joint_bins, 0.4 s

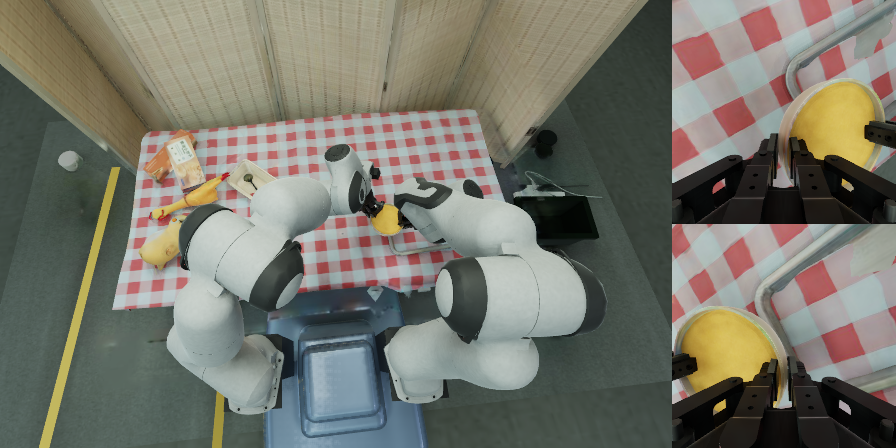R joints 14 -6 -20 -160 45 154 -67, 386 -253 98, 14 33 -93, -39 -85 -36, 8. L joints -35 19 -4 -124 -35 145 -32, 429 -148 104, -13 -34 -93, -36 -86 36, 10. Camera -23 -8 1141, 38 -2 -93, -6 -100 0

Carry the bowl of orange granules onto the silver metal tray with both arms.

113 132 112 135 119 117 114 0 116 145 127 155 138 122 109 0
